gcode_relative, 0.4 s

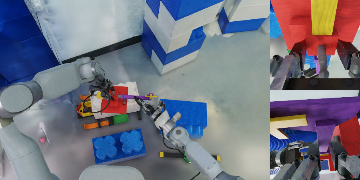R 507 -50 406, 65 76 -1, -3 0 -100, 16. L 512 64 415, -1 -34 -94, 100 -2 0, 44. Camera 52 -42 1570, 40 0 -92, 4 -100 2

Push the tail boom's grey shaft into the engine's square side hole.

T1 G91 G1 X0.3 Y12.2 Z-0.3 A0.0 B0.0 C0.0 S12.9
T2 G91 G1 X0.0 Y0.0 Z0.0 A0.0 B0.0 C0.0 S30.1
